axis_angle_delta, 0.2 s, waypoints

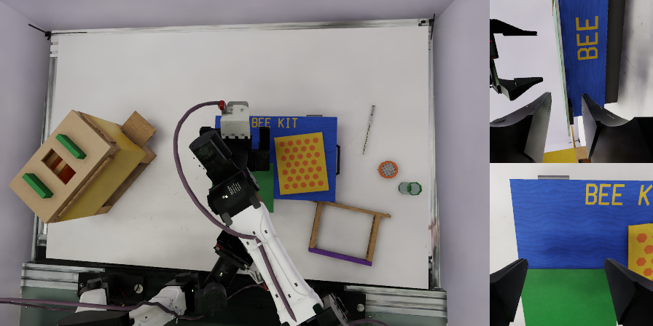R 397 -76 146, 56 5 -83, 2 -100 -5, 90. L 218 -68 92, 88 -46 -15, -14 6 -99, 34. Camera 327 -194 896, 5 13 -99, 4 -99 -13

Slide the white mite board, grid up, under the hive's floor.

right position: 0.1 0.0 0.0; rotation: 0.41 -0.29 0.86 0.6; gripper: 9.0
left position: 0.3 -0.3 0.2; rotation: -0.40 -0.40 -0.82 0.5; gripper: 3.4
